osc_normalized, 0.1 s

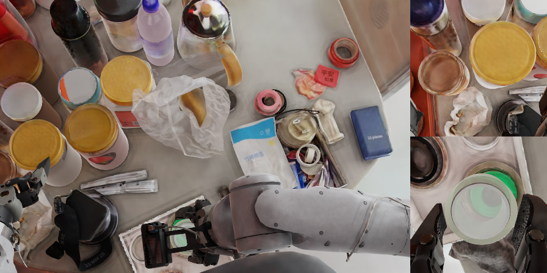R 265 -12 90, 7 42 -90, 99 -16 0, 70. L 456 235 208, 79 -13 -59, -15 -99 0, 121. Camera 190 -16 1019, 25 -8 -96, -31 -95 0

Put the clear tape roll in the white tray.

[-0.006, 0.000, -0.009, -0.001, 0.003, 0.000, 0.23, 0.000, 0.000, 0.000, 0.000, 0.000, 0.000, -1.00]
